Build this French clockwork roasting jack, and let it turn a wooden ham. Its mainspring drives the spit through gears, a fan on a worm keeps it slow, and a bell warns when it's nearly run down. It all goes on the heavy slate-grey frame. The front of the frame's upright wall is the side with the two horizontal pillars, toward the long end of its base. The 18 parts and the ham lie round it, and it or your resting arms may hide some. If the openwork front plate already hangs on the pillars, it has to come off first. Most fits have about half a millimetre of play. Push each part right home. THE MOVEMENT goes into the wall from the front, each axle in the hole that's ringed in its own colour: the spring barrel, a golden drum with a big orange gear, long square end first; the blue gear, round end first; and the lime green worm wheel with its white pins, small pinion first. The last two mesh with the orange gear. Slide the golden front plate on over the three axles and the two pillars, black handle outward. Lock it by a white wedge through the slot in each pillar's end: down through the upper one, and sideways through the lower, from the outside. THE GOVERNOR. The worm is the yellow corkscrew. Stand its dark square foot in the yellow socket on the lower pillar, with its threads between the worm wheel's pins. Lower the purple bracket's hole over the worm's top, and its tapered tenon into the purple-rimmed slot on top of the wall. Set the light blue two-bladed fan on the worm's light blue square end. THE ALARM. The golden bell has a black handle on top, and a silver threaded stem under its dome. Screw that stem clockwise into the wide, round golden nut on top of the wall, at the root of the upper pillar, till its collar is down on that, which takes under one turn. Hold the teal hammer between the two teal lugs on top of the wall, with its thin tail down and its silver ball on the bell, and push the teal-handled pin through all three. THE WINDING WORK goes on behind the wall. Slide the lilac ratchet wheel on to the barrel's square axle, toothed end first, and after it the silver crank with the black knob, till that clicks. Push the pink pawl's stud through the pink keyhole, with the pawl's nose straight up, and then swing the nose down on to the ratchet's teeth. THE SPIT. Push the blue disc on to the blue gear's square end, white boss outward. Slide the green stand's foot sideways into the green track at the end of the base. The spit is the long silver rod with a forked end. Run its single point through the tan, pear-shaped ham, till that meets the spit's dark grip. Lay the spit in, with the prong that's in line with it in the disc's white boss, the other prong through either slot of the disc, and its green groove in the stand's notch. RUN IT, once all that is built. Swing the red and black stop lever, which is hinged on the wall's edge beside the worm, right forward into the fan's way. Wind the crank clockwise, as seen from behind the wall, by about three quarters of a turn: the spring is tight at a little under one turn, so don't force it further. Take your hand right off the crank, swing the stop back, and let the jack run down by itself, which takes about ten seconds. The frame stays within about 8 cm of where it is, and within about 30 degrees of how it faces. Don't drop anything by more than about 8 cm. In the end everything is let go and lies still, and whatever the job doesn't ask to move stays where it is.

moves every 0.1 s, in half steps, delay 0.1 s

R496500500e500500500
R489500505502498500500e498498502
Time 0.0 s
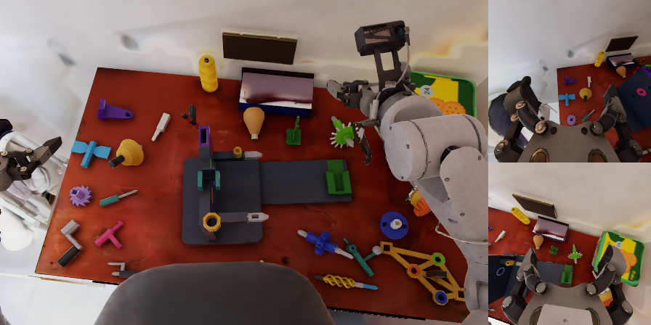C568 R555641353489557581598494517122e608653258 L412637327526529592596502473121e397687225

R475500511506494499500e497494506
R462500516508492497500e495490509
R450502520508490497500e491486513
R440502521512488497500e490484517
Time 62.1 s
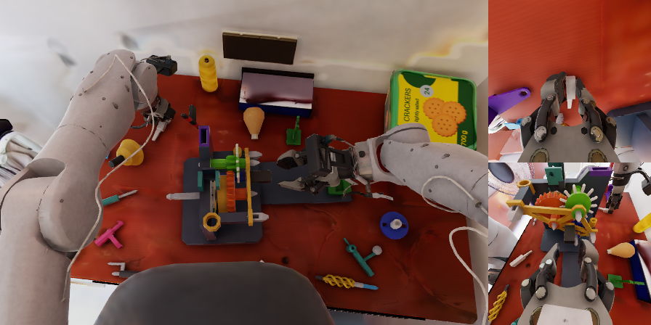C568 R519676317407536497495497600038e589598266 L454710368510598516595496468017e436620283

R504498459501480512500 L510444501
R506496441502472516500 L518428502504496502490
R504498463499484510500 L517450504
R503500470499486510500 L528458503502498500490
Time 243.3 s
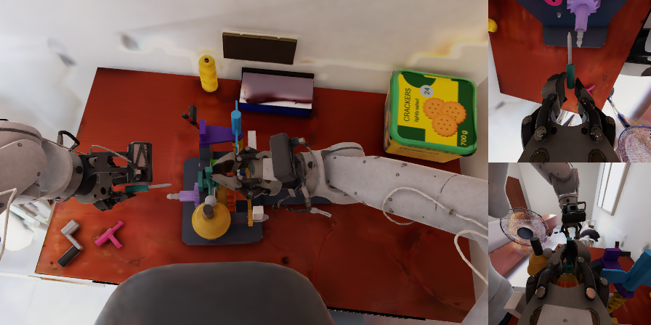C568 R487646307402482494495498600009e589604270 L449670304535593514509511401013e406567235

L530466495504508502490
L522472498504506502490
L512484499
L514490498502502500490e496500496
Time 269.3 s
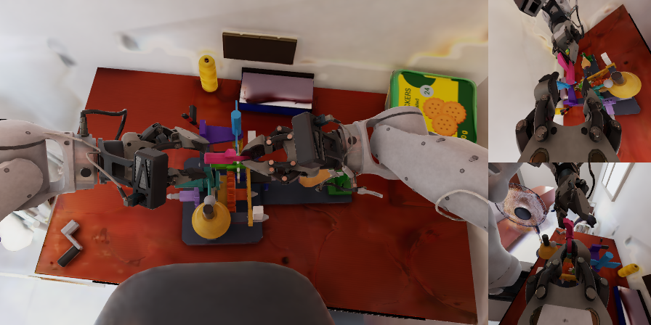C568 R500634308401511494493487599009e590585253 L488631304590539519487565425040e378594237

L512502503500500502492
L513504505500500500492
L512506503500500500495
L508504501
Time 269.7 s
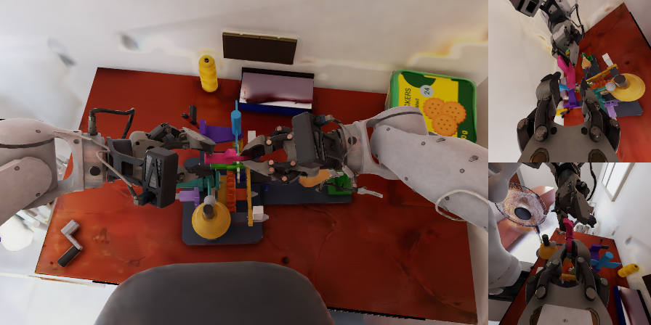C568 R500634308401511494493487599009e590585253 L490632305590540519487565425033e380592239

L506502501500500500467
L504500502500500500467
L502500500500500500480
L502498500500500500484
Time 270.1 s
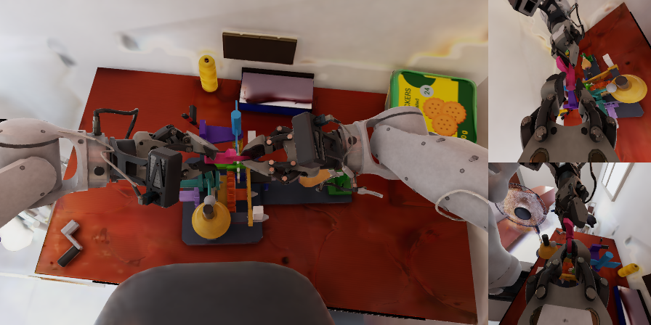C568 R500634308401511494493487599009e590585253 L491633305590540518487565425017e380592240

L502498500500500500484
L502498500500500500484
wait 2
R500500500500500500521
R500500500500500500521
R512498501500500500516
R524498501
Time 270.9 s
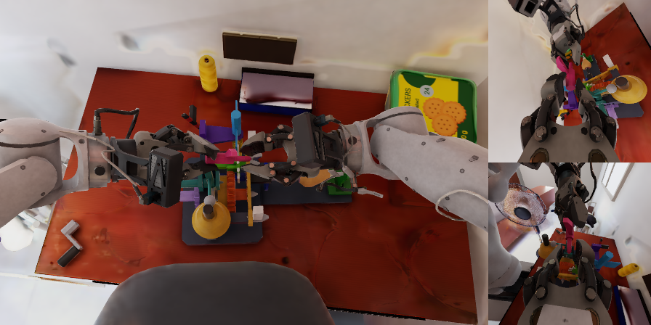C568 R501634308401511494493487599026e591585253 L492632305590540518487565425017e380592240

R547494511500504500500 L482500502
R564492515500508500500e520496478 L464500504498500496490
R559494524498516498506e509486473 L450518518495496489490
R545500527496522496506 L445536528494494485490
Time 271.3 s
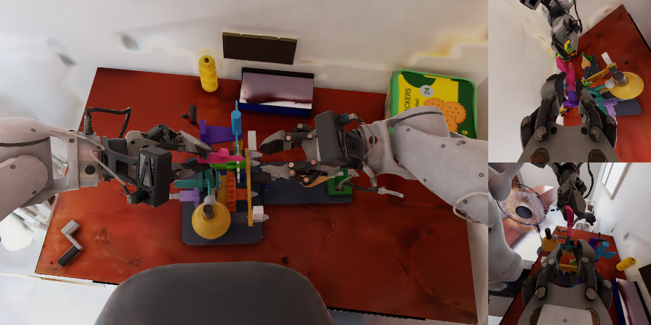C568 R509634310401512497496488599028e594585250 L488632306591538518488565425017e378594239

R535500522498522496500 L447546530492496483490
R533502523497524494505 L448550524494494483490
R533502525495526494505 L448558520494490483490e473556493
R531504525495524494500 L449560516494490483490e475556493
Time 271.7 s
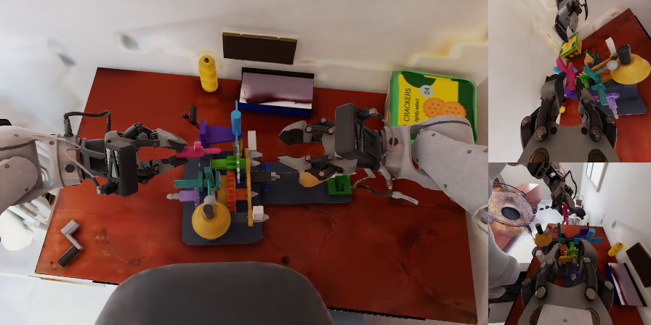C568 R516635314402515513512492599035e594581245 L478640311594527520499564423017e374602238

R531504525495524494506 L453562511494496485490
R533504525495526492505 L454564507495500489490
R533504525497526492500 L454570507493500491490
R520500514500514496500 L470546503493500495490
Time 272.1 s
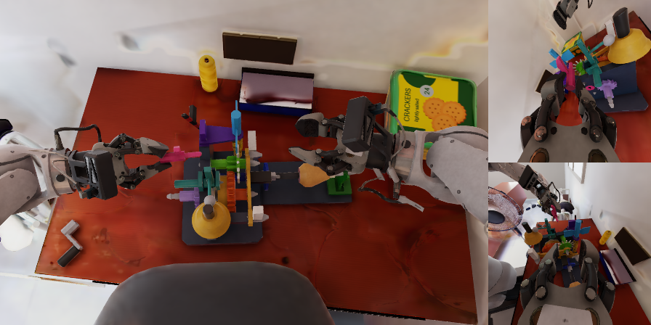C568 R522636319406519529529495596041e591576241 L469651313596517522507561421017e371610238

R520502514498516496505 L478550504492502497490
R529504523495522494505 L480560504489506495490
R533504523495524492500 L477578507485506496490e512528537
R533502525497524494506 L483580508484508500490e517532542
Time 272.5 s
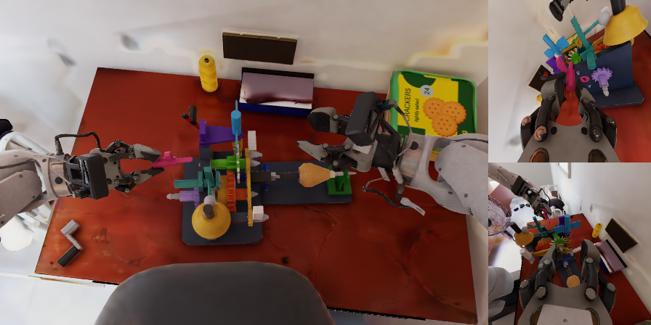C568 R527637323412523541541497591045e588573237 L464660314597514518508556418017e373613243

R533504525497526494505 L491578511482508500490
R531504523495524494500 L497576510482508500490
R519502512497514494500 L499552506488506501490
R526502519497520494506 L510534503492504503490
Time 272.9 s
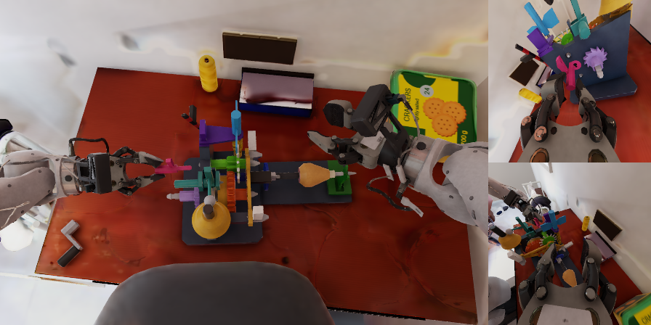C568 R532638327420527553555498584049e583570235 L462674316598515512503547412017e377618252

R535504526495528494506 L518522502494504501490
R530504521495522492500 L518520500
R524502517497518494505e487492489 L508512499
R522500518498516496505e491494491 L502504500
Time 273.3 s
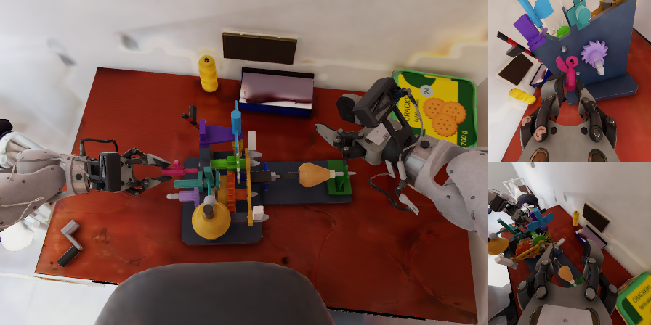C568 R538639332430532564567498574055e578567233 L465678316598516509501544410017e380620256

R517500512498514496500
R515500510500512496500
R515500508500510498500
R513500509500508498500
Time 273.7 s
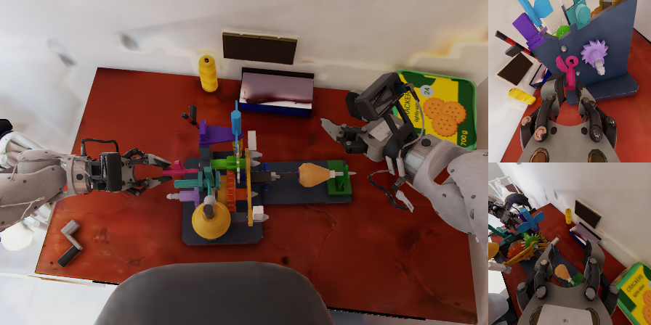C568 R541639334437535569574498568059e576566232 L465678316598516509501544410017e380620256

R513498509500508498500
R513498509498508498500
R513500509498508498500
R509498507500506498500
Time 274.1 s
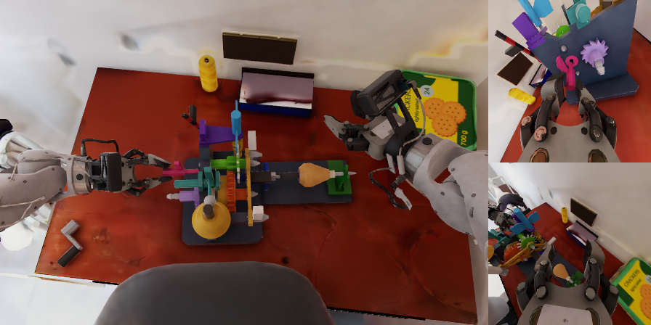C568 R543640335441537572577498564059e574566231 L465678316598516509501544410017e380620256

R506496503
R504496502
R504498502
R504498502
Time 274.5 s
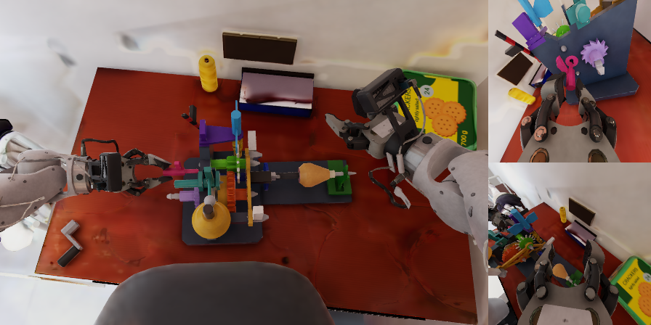C568 R543640336442537573578498563059e573565231 L465678316598516509501544410017e380620256

R504498502
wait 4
L502502500
L504504498500500496490
L506502497
L506502499
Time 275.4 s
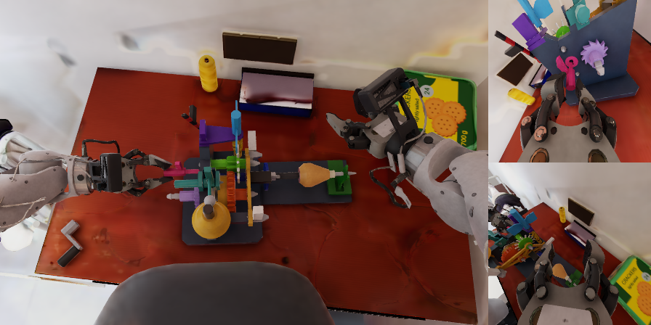C568 R544639336443537573578498562059e573565231 L465679316599514509502544410017e380620257

L510500501
L514500500
L514500498
L514500498
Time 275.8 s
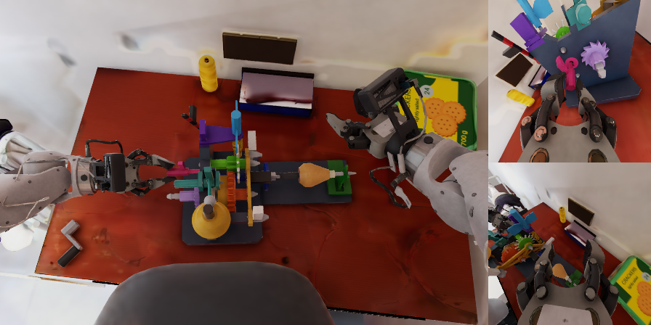C568 R544639336443537573578498562059e573565231 L467679316599514509502544410017e381621257

L514502500
L516500500
L514500500
L514500500
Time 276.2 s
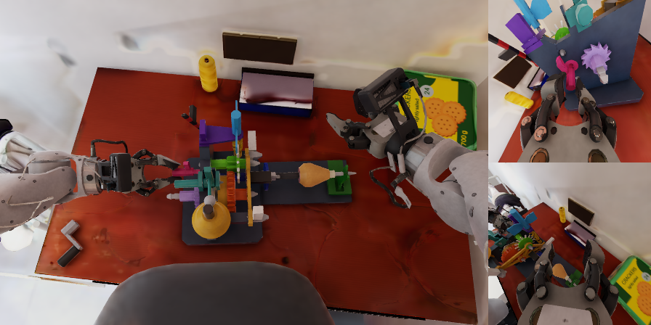C568 R544639336443537573578498562059e573565231 L470679316599514509502544410017e382621258

L514500500
L514500500
L514500500
L514500500
